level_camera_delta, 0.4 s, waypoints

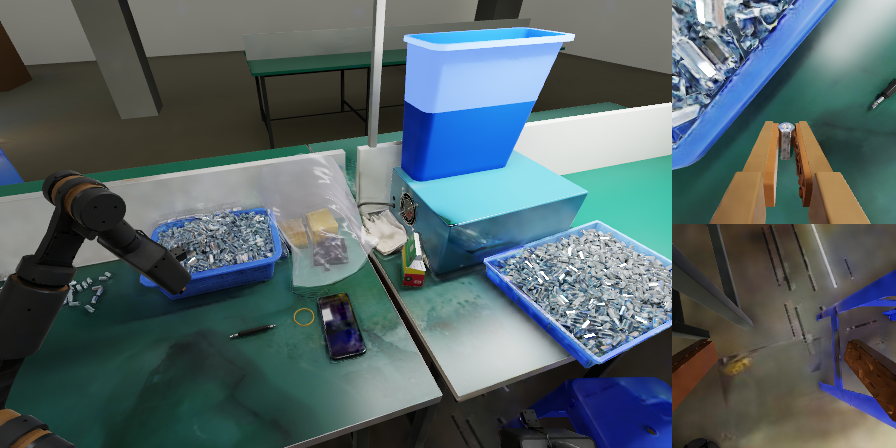R 411 847 300, 0 85 52, 100 0 0, 72. L -329 481 437, 11 96 26, 85 5 -52, 8. Base. Camera 590, -1 60 80, 100 2 0

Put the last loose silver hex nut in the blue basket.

R500500500500500500500 L494466556511472492492
